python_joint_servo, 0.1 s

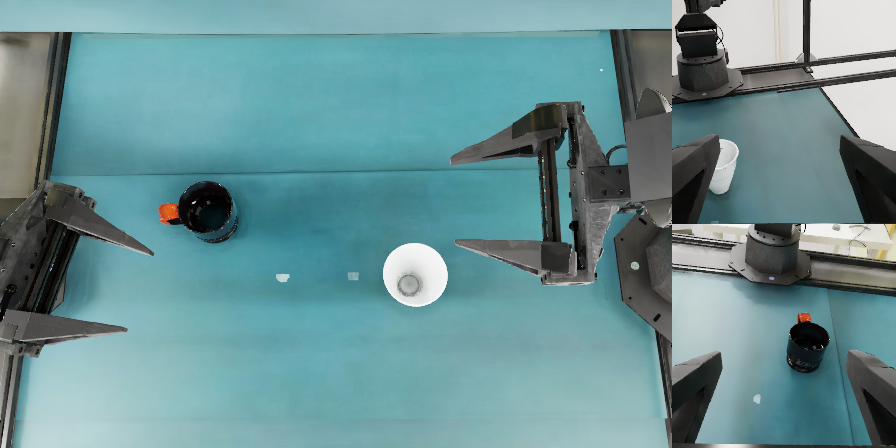R joints -1 -38 51 -5 0 -1, 5 -112 317, 2 98 -22, 99 0 12, 65. L joints -15 -55 70 -4 -13 4, -68 191 294, -24 -97 -4, -97 24 -1, 65. Camera -160 -2 810, 28 1 -96, 0 -100 -1
right.servo_j([-0.019, -0.668, 0.892, -0.087, -0.003, -0.026])
right.gripper.move(0.065)
left.servo_j([-0.268, -0.957, 1.224, -0.071, -0.234, 0.076])
left.gripper.move(0.065)

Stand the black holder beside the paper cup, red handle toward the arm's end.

right.servo_j([-0.045, -0.503, 0.707, -0.011, 0.130, -0.153])
left.servo_j([-0.393, -0.959, 1.224, -0.075, -0.237, 0.072])
